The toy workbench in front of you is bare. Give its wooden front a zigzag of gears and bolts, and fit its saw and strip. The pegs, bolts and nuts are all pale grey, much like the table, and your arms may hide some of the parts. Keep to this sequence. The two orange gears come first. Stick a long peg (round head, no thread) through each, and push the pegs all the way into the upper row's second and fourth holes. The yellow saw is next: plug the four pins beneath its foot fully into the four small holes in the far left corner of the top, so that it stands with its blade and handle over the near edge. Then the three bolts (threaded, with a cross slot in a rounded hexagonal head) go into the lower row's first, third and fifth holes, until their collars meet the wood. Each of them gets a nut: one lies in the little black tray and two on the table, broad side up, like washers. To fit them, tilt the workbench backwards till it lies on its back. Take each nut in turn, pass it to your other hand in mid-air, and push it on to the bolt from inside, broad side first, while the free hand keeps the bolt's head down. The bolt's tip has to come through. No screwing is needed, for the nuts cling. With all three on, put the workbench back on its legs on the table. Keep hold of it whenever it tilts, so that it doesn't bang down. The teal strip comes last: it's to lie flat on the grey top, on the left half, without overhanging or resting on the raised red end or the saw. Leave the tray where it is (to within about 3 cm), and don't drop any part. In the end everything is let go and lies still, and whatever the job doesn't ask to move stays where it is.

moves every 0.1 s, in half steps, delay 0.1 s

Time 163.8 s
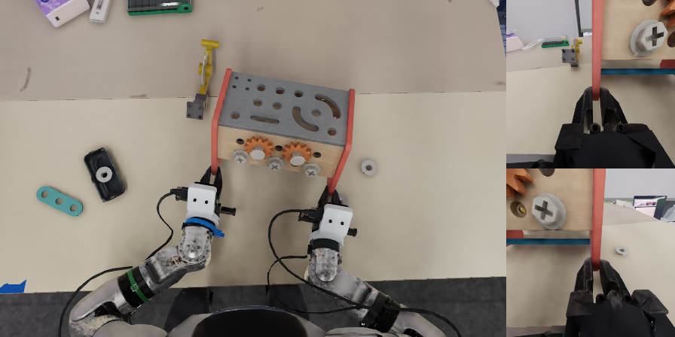C574 R541699296517532593598500482010e570675227 L484698307515529594599500484011e437680238

R502510514496498501490 L498512512494498501490
R500506514498498500490 L498508514496500501490
R501508516496498501490 L498510514496500501490
R501506516 L498508514496500501490
R502502514500498500490 L498504512
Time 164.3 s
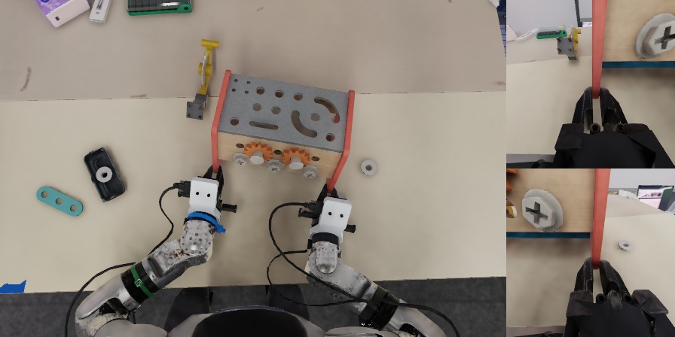C574 R541703298516536592598500482010e570676228 L484702308515535593599500484011e439681239

R502502514500498500490 L498504514498498500490
R503502516498498500490 L498504514498498500490
R502498514 L498500512
R500492512 L498496511
R500488510 L498492511
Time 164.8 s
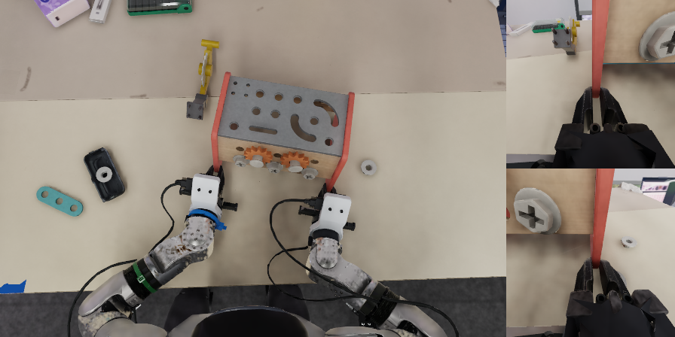C574 R541705299516541590599500483010e570676229 L484705309515538591599500484011e440681240

R500488510506500499490 L498490511
R500486510506500499490 L497490509
R500486510508500499490 L497488509
R500486510506498499490 L499488508
R502486510506498499490 L499488508
